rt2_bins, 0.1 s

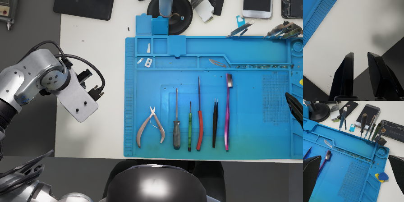R 240 -272 201, 73 34 -60, 40 -92 -4, 82. L 230 193 112, -13 -12 -98, -67 74 -1, 18. Camera 154 10 865, 8 3 -100, 4 -100 -3

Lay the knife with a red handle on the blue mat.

1 128 128 128 128 128 128 0 128 128 128 128 128 128 199
